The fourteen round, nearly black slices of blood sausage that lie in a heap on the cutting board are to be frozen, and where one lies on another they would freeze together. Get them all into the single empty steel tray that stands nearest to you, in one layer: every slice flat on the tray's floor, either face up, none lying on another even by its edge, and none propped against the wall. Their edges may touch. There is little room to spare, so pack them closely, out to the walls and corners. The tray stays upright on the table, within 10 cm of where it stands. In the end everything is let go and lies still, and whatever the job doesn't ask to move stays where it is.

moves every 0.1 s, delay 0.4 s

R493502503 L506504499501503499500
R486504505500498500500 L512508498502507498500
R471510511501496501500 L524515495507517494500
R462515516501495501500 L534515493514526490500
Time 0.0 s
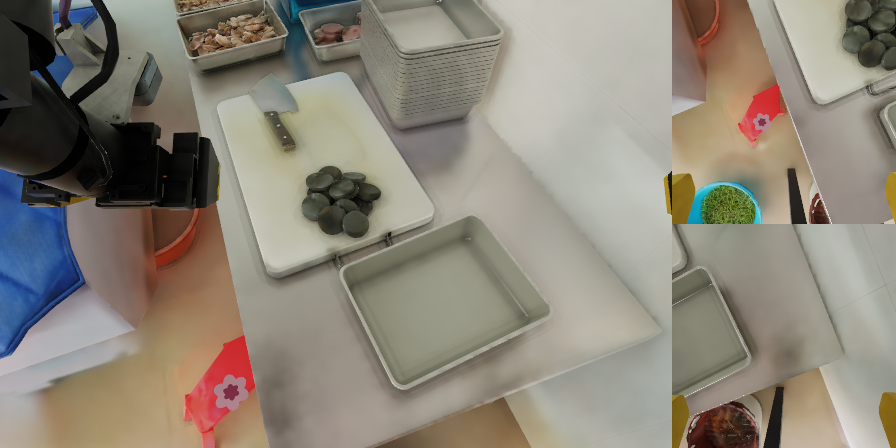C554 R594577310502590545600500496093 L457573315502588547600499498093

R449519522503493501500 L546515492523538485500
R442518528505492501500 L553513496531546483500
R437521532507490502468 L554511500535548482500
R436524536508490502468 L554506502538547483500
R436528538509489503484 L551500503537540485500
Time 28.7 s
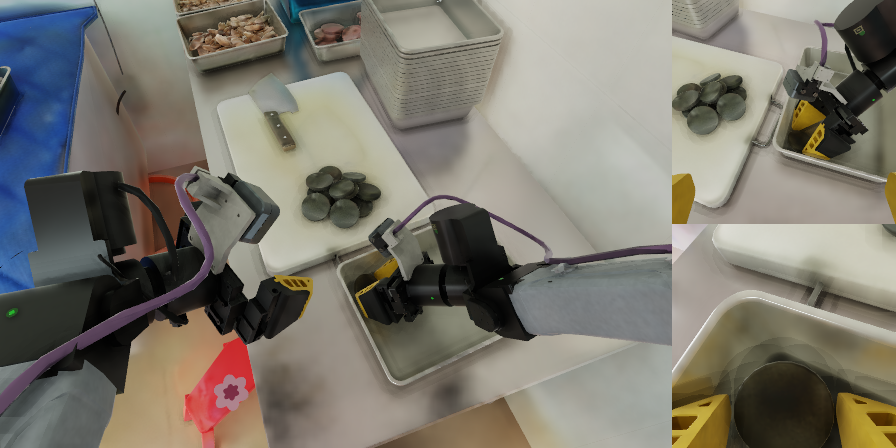C554 R513643323428562531557527578053 L487593309568548555564497423093

R503447503508500505500
R498438514514494499508
R493438526519489492508
R488447541524482482505
R487456547527478475500
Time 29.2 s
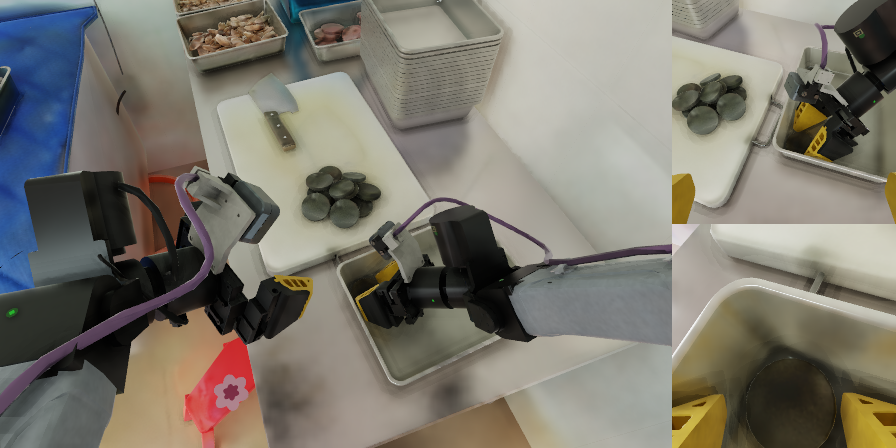C554 R513642322428562531557527578054 L487593309568548555564497423093

R490474544526473468500
R493491535523470463500
R496497526520466461500
R498496522520464462500
R501494517518461463500
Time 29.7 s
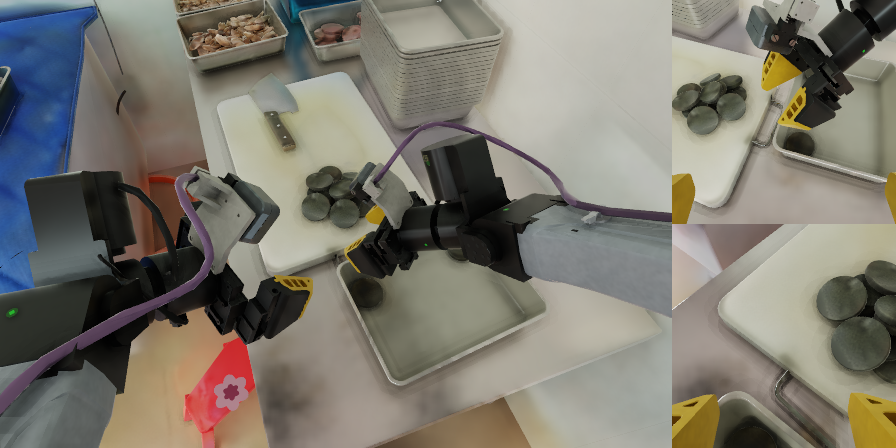C554 R507622339433565537543494590062 L487593309568548555564497423093

R503495513516459463500
R506497506513460465500
R509500500510461467500
R512503493505466472500
R513505492503471476500
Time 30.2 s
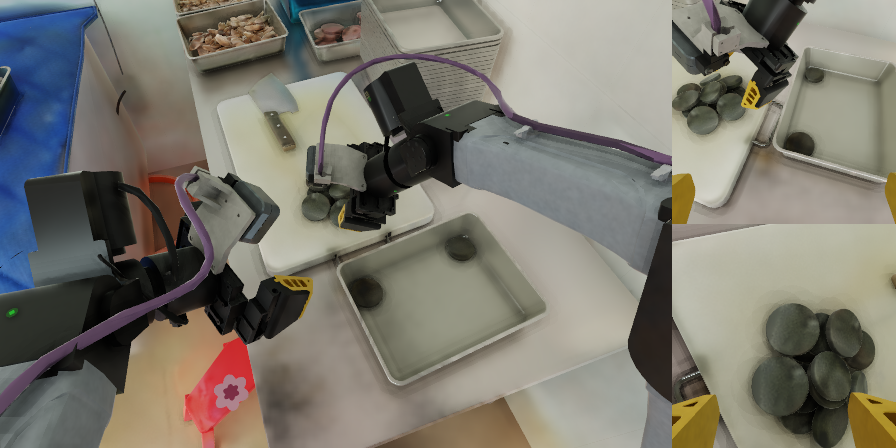C554 R503621353452582531494461592062 L487593309568548555564497423093

R512507491499480483500
R510508491498487488500
R506503493498493493500
R504496495499495496500
R502492496500497498500
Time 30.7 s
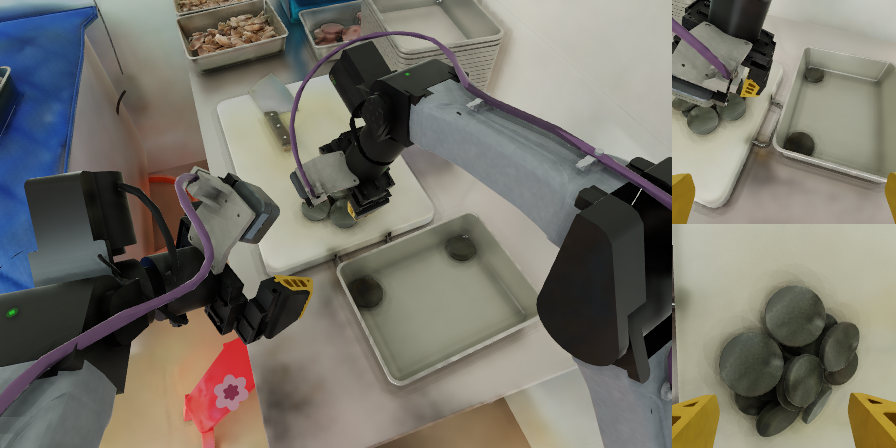C554 R503625355469592523448463577062 L487593309568548555564497423093

R501490497
R500490498
R500490498
R500490498
R500493499
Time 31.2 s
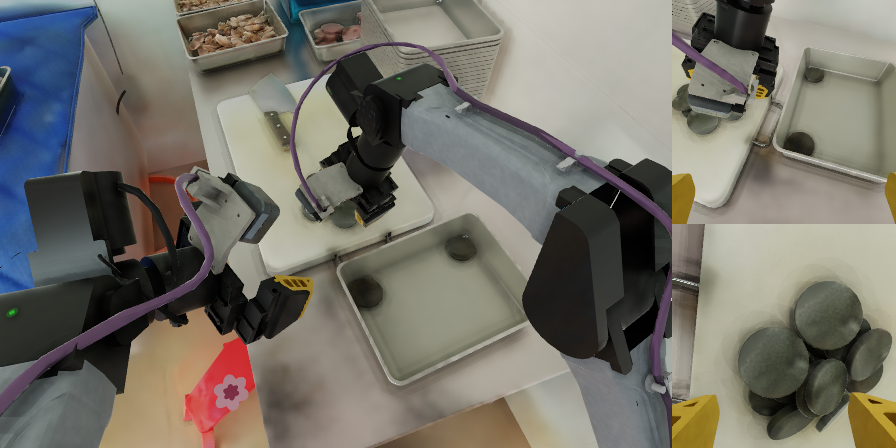C554 R505628354473594520443467575062 L487593309568548555564497423093

R501496498
R500496499
R500496500
R499496501
R499496501
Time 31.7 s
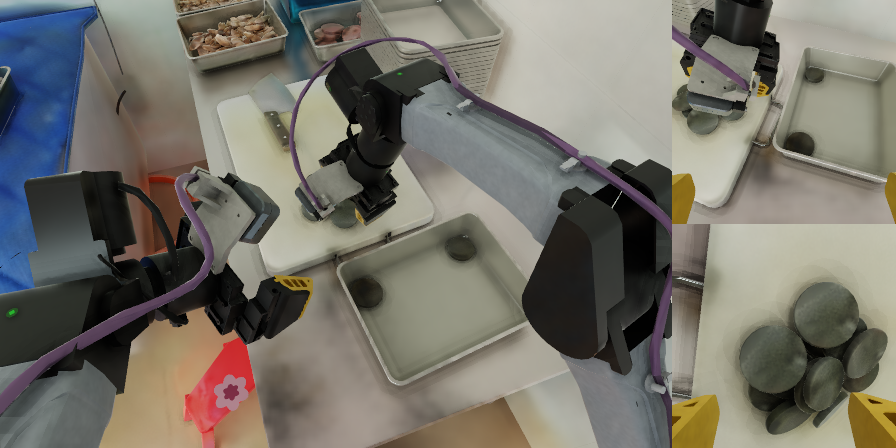C554 R505627353473594520441468574062 L487593309568548555564497423093

R499497501
hold
hold
R498504502
R496510505
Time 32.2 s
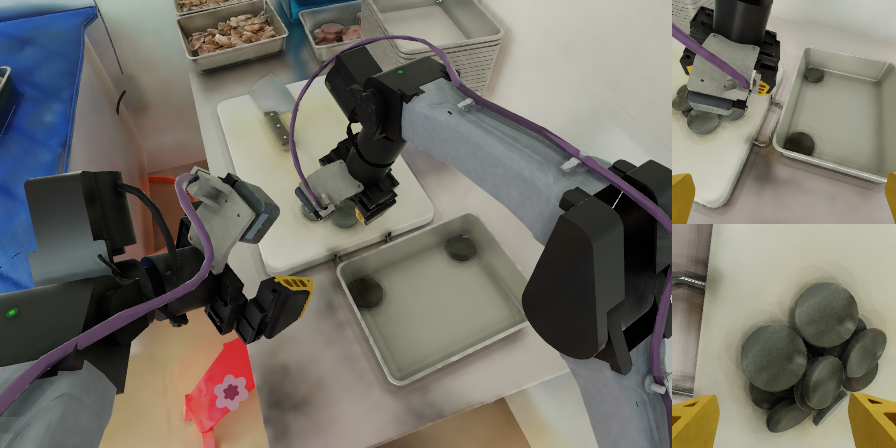C554 R505626353473594520441468574062 L487593309568548555564497423093

R494519507500499501500
R493527508499499501500
R494534508498500500500
R495537507497500500500
R496533505496500499500
R497529503497500500500
R497524503497500500500
R497519502
R497517502
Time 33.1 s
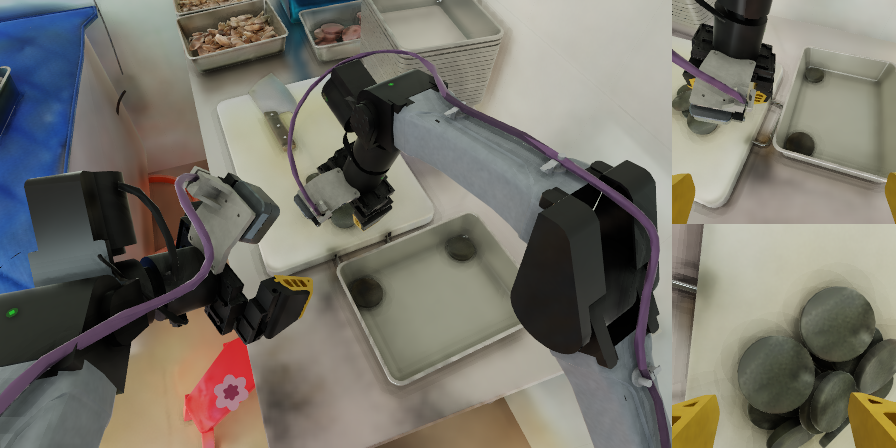C554 R504633354475595517441470575062 L487593309568548555564497423093

R497516502
R497515502
R497515502
R498515502
R498515502
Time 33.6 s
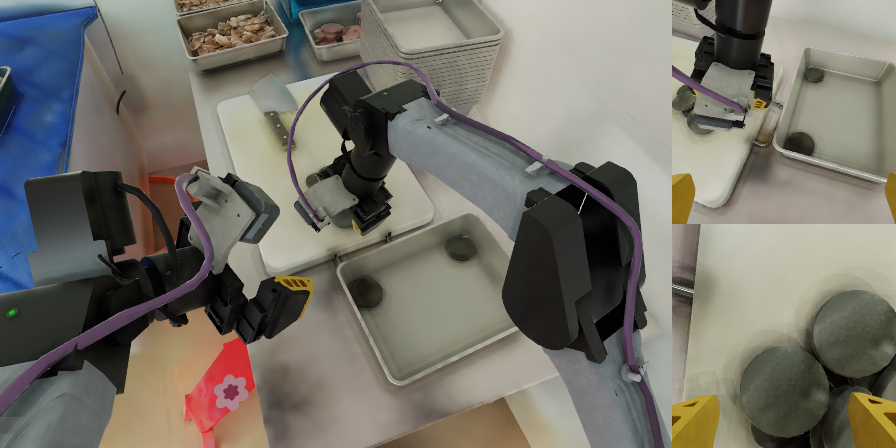C554 R504636354475596516440472575062 L487593309568548555564497423093

R498514501
R499510500
R499506499
R500503498
R501502498
R502502498
R502501499
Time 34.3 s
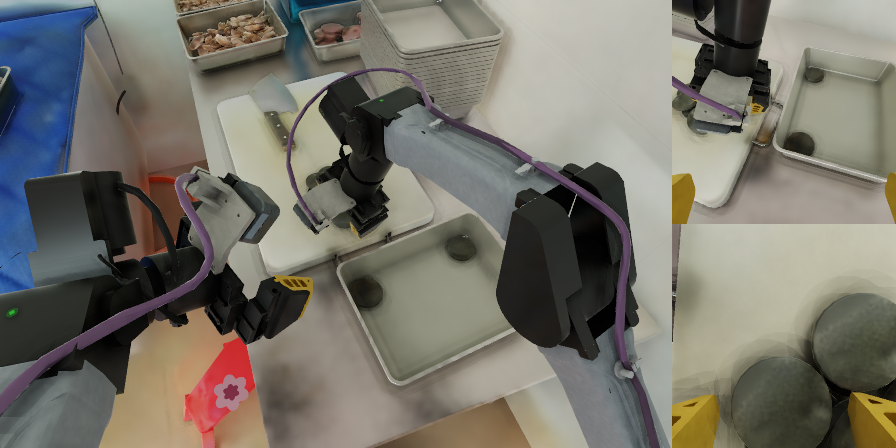C554 R503639355475595516440472575062 L487593309568548555564497423093

hold
hold
hold
R501500499500500500482
R500500499500500500482
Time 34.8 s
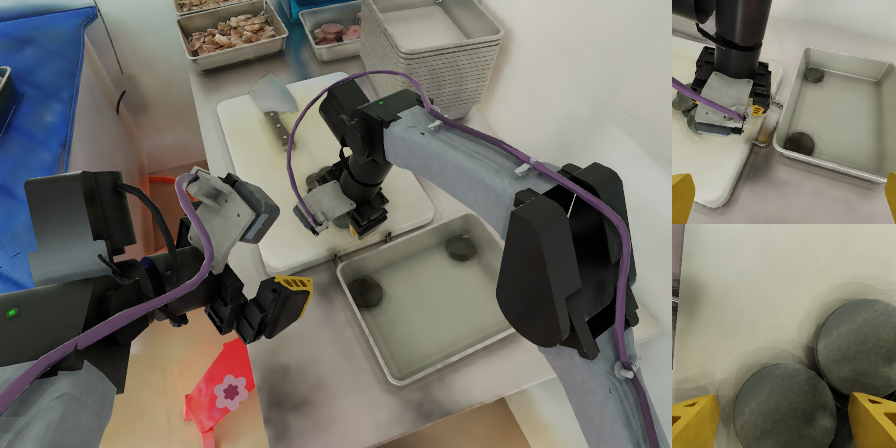C554 R503640355474595515440472575062 L487593309568548555564497423093

R499491500501500501491
R499482502503500502495
R500462504507501504495
R500442506510501506495
R514426501508517512505
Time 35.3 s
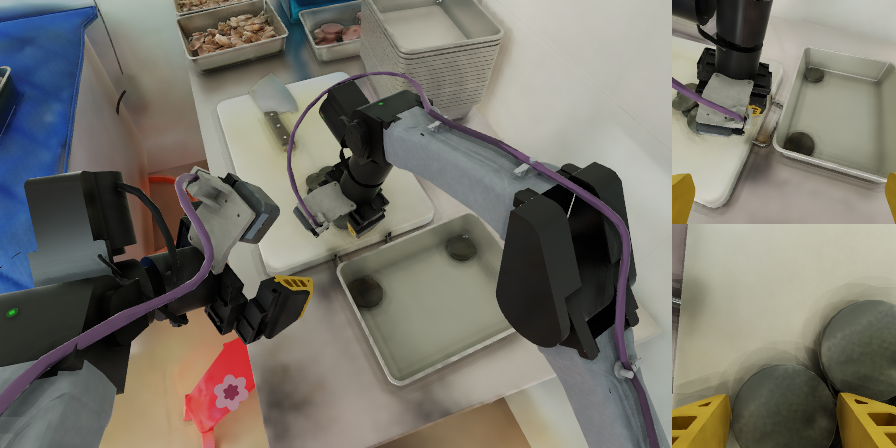C554 R503640354475596515440472575050 L487593309568548555564497423093

R528412497505534517500
R541419492499549520500
R545433494495558523500
R545460488490562523500
R543479482486564523500
R540489478486563524500
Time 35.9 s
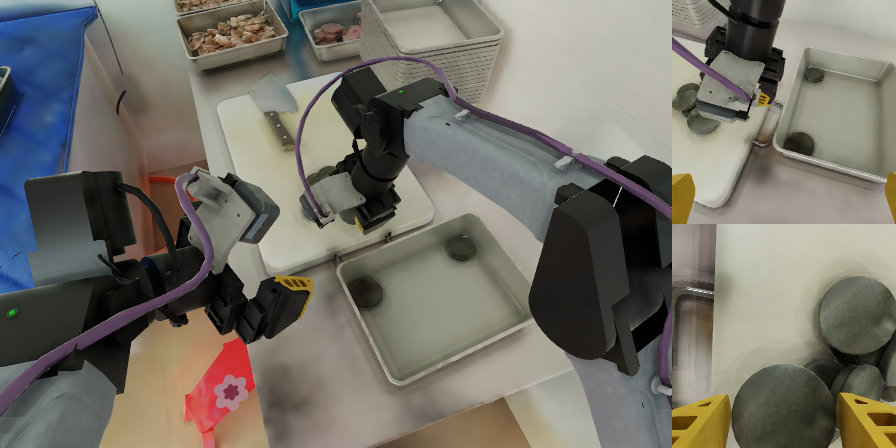C554 R511627351471594520461469587050 L487593309568548555564497423093

R539489479489563525500
R531491486497551523500
R523494494504540520500
R512496503510524516500
R506497509514514512500
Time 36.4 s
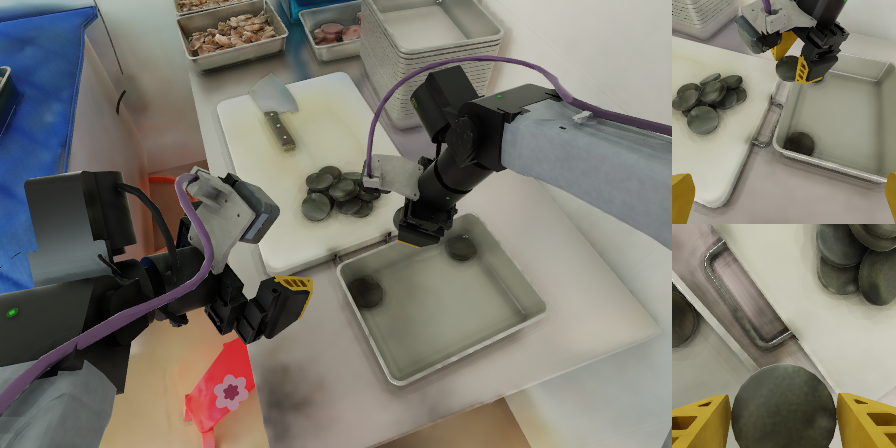C554 R532628339472594521537491592050 L487593309568548555564497423093

R501489515516508509500
R499483516516505508500
R498475518515503507500
R498472518513503506500
R498472516512502505500
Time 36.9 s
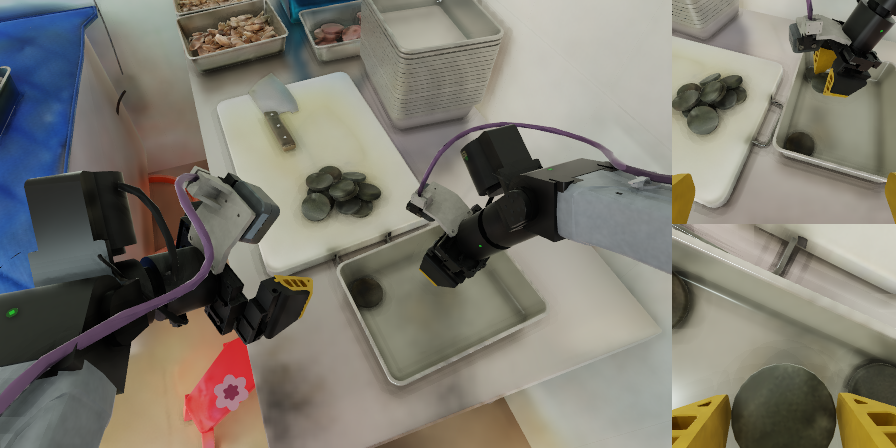C554 R541638331469591527566500576050 L487593309568548555564497423093

R498473513510502504500
R498474512510502504500
R499474511509502503500
R499477510508502503500
R500486507505502502500
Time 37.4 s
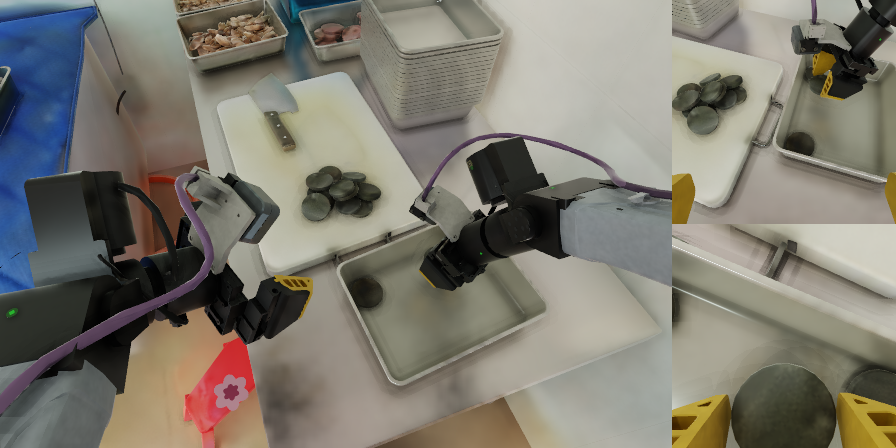C554 R540638332467589532566498575050 L487593309568548555564497423093

R500495504
R500500502
hold
hold
hold
